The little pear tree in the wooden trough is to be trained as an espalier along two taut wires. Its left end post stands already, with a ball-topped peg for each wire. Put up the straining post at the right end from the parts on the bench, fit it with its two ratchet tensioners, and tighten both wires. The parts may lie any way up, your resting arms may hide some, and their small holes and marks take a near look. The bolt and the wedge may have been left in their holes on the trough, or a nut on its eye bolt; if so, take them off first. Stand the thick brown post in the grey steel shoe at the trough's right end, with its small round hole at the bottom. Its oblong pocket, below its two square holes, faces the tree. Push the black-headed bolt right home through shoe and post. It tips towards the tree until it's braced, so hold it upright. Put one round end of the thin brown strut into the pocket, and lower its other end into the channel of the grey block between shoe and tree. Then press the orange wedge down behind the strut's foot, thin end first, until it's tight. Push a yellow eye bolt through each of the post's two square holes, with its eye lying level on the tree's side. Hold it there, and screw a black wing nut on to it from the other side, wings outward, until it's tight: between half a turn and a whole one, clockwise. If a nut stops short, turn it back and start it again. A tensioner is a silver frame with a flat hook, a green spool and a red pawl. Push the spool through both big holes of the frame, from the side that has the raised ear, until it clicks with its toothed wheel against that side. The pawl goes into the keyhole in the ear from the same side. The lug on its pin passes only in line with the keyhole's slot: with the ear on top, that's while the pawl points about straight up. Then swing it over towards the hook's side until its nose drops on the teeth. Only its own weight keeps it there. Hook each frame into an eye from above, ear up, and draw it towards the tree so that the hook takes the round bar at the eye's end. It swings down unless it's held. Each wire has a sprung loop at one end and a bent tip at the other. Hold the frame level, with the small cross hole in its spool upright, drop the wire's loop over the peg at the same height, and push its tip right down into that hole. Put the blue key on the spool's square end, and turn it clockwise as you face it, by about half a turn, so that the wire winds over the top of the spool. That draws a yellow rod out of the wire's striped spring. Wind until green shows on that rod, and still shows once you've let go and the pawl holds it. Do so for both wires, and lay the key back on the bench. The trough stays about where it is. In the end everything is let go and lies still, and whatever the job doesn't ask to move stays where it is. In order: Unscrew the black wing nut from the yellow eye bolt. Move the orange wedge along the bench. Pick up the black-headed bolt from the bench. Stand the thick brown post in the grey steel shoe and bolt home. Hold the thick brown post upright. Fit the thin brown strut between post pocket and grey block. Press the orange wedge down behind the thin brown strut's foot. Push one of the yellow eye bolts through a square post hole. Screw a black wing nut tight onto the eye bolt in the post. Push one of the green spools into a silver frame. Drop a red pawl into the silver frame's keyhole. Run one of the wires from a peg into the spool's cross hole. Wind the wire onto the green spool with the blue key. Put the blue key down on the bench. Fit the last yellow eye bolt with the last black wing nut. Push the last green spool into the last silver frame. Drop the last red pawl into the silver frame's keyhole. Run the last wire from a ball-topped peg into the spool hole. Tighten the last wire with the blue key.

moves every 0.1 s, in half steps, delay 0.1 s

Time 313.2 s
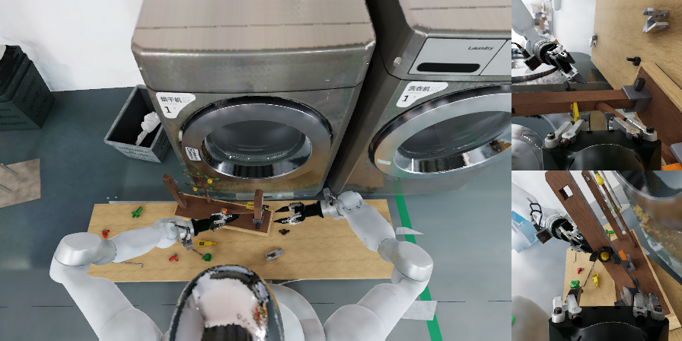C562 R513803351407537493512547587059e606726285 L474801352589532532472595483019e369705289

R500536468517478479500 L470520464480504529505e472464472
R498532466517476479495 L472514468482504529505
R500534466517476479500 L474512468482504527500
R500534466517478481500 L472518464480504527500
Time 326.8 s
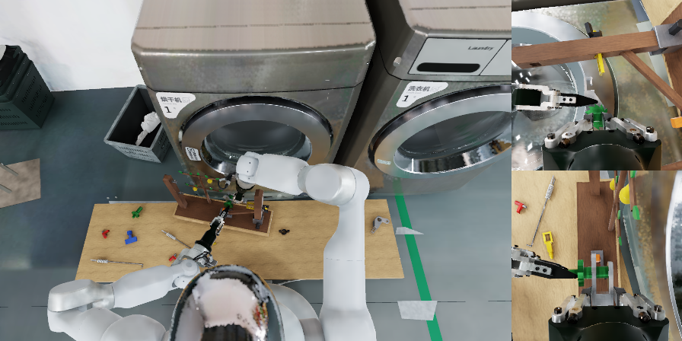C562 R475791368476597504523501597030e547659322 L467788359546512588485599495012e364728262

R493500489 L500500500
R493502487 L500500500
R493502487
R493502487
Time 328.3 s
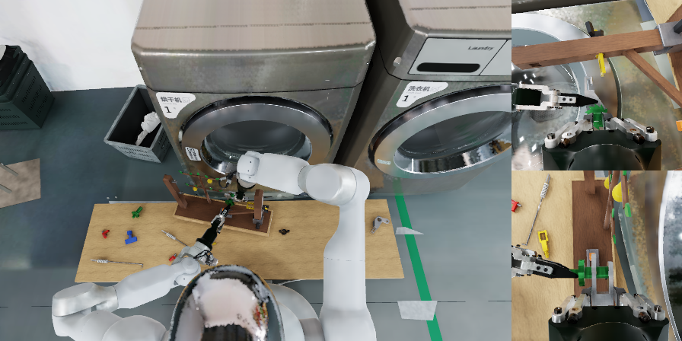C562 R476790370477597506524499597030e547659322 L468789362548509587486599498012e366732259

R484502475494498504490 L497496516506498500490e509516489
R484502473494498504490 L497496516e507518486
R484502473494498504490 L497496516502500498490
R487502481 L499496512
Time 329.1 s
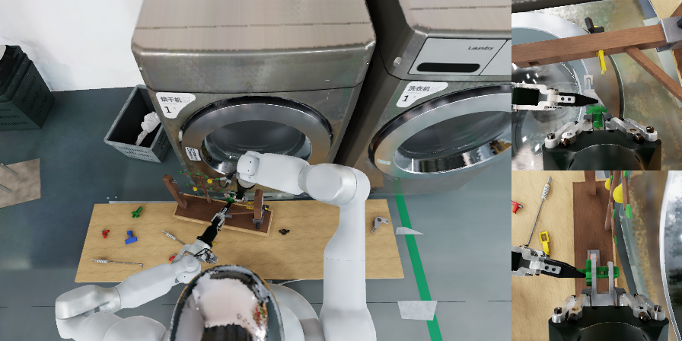C562 R475790370476597506524500597030e547659322 L468789364548506587486599501012e367735258

R487502479 L497496508e503506492
R487504479 L497496508
R487504479 L497496508
R488504477 L497496508
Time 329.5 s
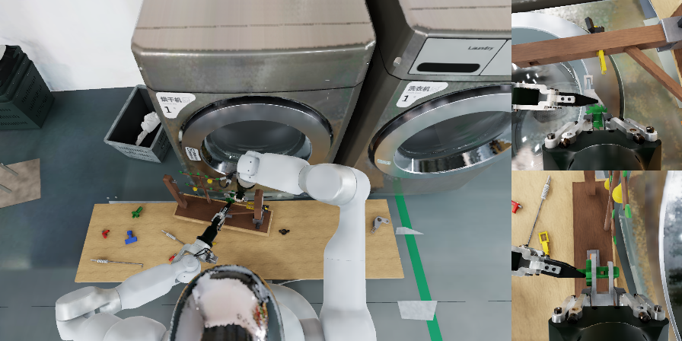C562 R475790370476597506524500597030e547659322 L468789364548506587486599501012e367735257

R488502477 L497496508
R488502477 L497496508
R488504477 L494498502
R488504477 L492498495498498500490
R487502479 L491500491
R491502483 L491500491498498502490
R493502485 L493502489
R495502490 L495502492e497504478
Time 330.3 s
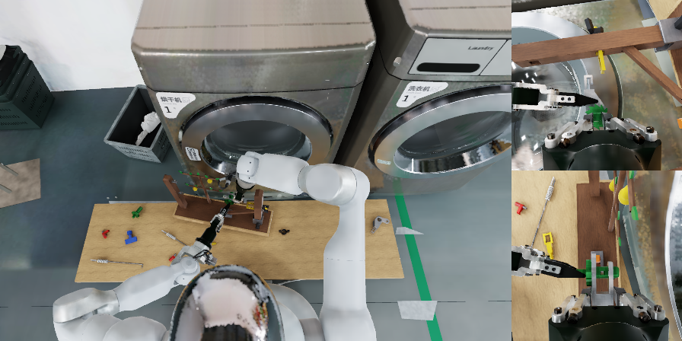C562 R474790368475597504523502597030e547659322 L467789362547508588486599499012e366735255

R498502494 L496502498498500500515e499506480
L496500502498500500515
L498500502500500500512
L498500502
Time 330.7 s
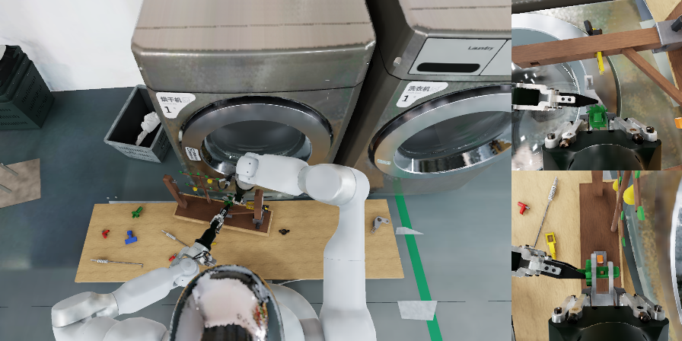C562 R474791367475597503523503597030e547659322 L467789361548508587486599499024e366735253

L496500504
L496500504
L496500504
L496500504
L498500504
L498500504
L496500504
L496500504
L496500504
L496500504
L496500504
L485500483498498500500
L474498464
R502500506 L467506456492498493500
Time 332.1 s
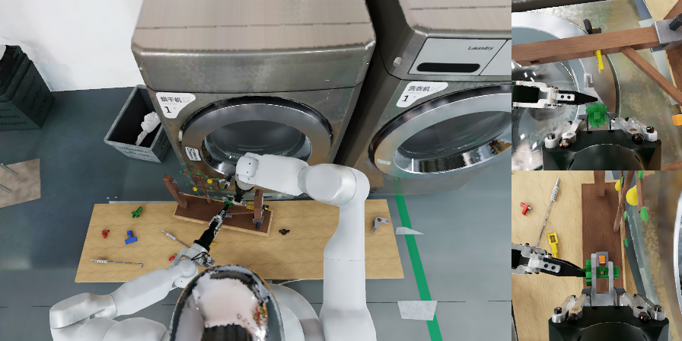C562 R473791365475597502522504597030e547659322 L464789358547509588485599498025e365733251

R503498510 L467514456489498487500
R503498510 L459524459483496481500e485484457
R503500508 L452532463478494476500e485484457
R504500506 L448536468478494476500
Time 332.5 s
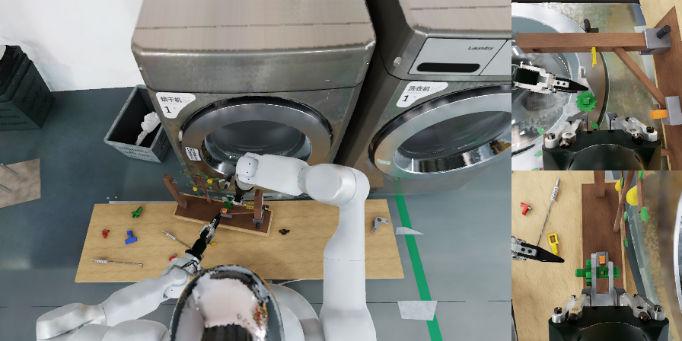C562 R473791366475597502523503597030e547659322 L456793351546513588497599488025e361729245

L448536470478494476500
L467526482485496487500
L467524480485496487500
L456532473480494477500
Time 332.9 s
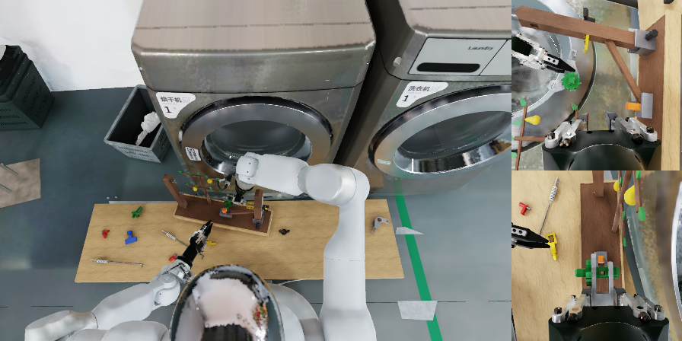C562 R474791367475597503523503597030e547659322 L447799346545519588514595472025e358725240

L465526480487496487500
L465528482485496487500
L456532475480494477500
L463526479487496487500
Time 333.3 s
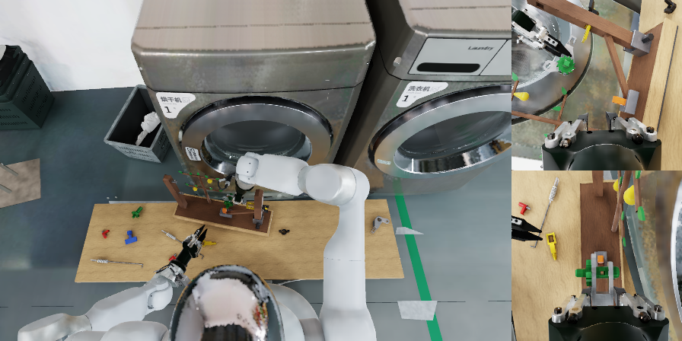C562 R474791367475597503523503597030e547659322 L440804342544523587527589463025e357722238

L465526480485496487500
L456534475477494478500
L463528479485496489500
L465526480487496487500
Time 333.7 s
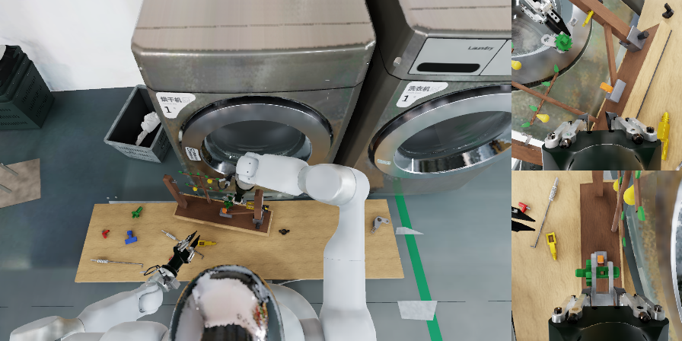C562 R474791367475597503523503597030e547659322 L431810337544529585538579453025e355718236

L458534473480494477500e495488486
L461530479485496489500
L463526481485494487500
L456532475480492477500
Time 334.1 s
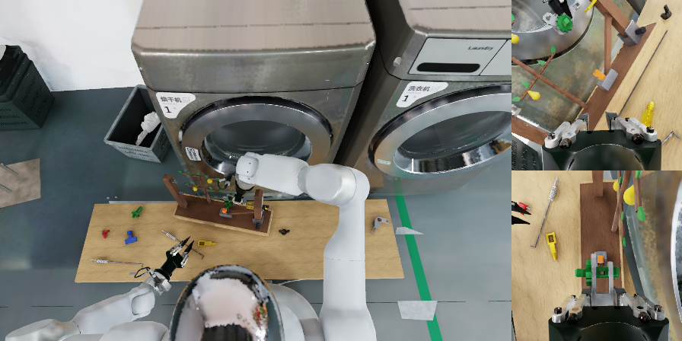C562 R474791367475597503523503597030e547659322 L425815333545533583551566446025e354716235

L463528479485496489500
L463530477485498489500
L456534471480494477500
L459530479485496487500
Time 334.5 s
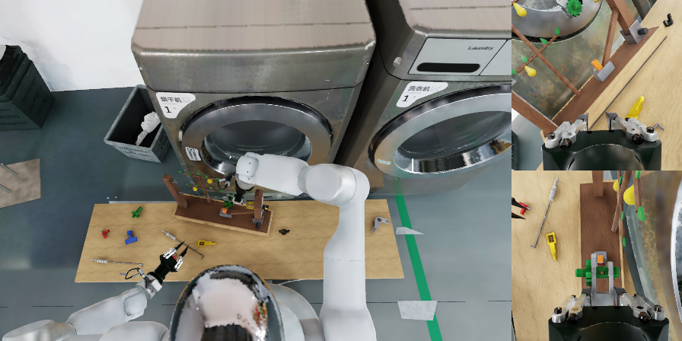C562 R474791367475597503523503597030e547659322 L417821329548537580562550440025e354714235

L461530477485496489500
L456534473479494479500
L463528479485496487500
L461530479485496487500
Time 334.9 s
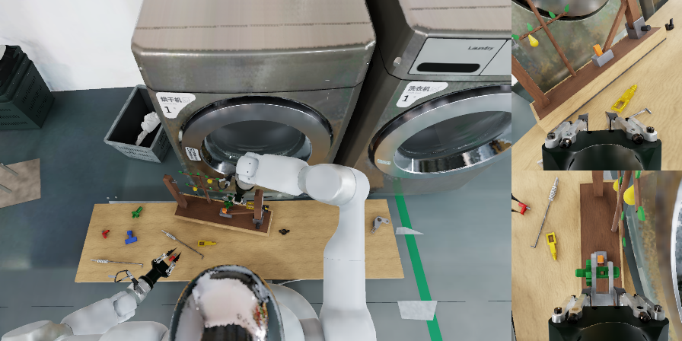C562 R474791367475597503523503597030e547659322 L409827324549541577568537437025e353714234

L456534473479494479500
L461528479487496489500e503508486
L467524482487496489500e505512484
L467524480483494483500
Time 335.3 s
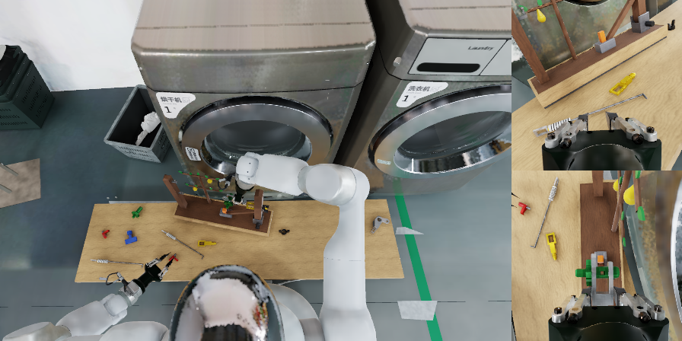C562 R474791367475597503523503597030e547659322 L403831321552543574574521436025e354715234

L461526481485496487500
L479516489492498493500
L485514491494498494500
L485514489493498491500e507518482
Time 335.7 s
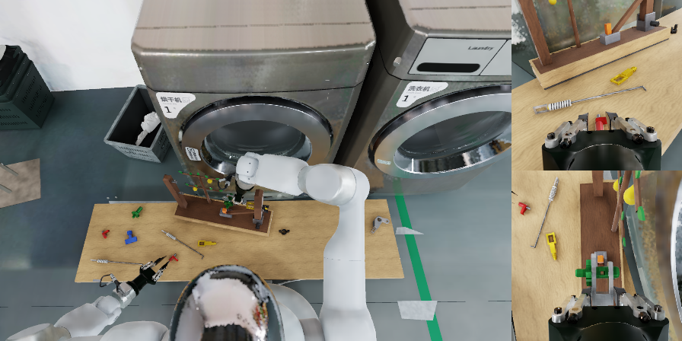C562 R474791367475597503523503597030e547659322 L398835318554545571577508436025e355717232

L481514489492498493500e507516478
L480510493494496494500
L486510493494498496500
L490510493
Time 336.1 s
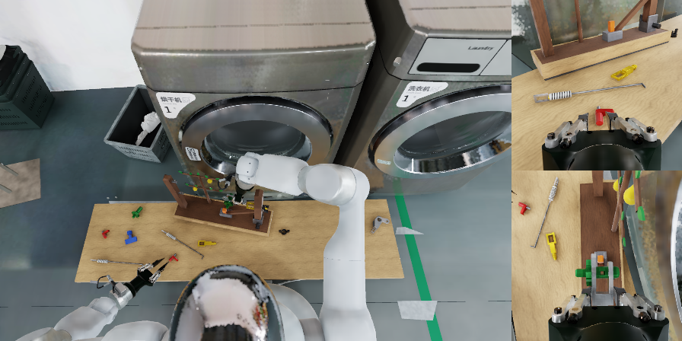C562 R474791367475597503523503597030e547659322 L395837316555546569578501437025e356720230

L490508495496498498500e507512484
L490508495496498494500e509516479
L488508493496498494500
L490506495
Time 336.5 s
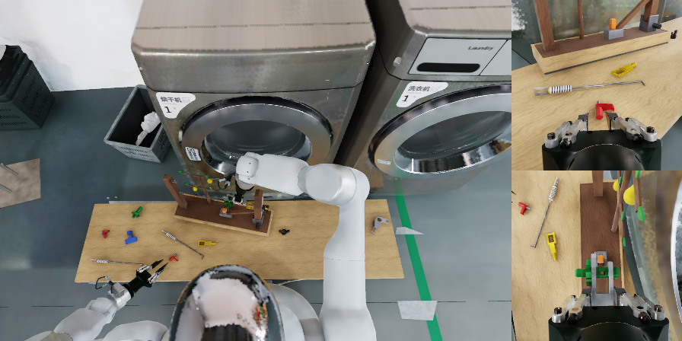C562 R474791367475597503523503597030e547659322 L393838315556546569578498438025e357722228

L496502498
hold
hold
L508506507
L515512515
